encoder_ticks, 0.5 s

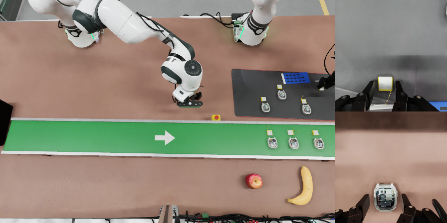R joints 50 61 8 -61 -8 123 58, 433 114 21, 0 0 -100, 2 -100 0, 58. L joints 23 21 20 -137 -18 156 58, 348 888 22, 1 0 -100, 2 -100 0, 38. Camera 859 22 1055, -33 -1 -94, 0 100 -2
2618,2739,2139,1349,1957,3442,2712,58,2313,2286,2271,494,1844,3820,2705,38

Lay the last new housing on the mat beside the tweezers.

2600,2644,2143,1251,1962,3447,2708,90,2233,2157,2317,422,1947,3771,2584,67
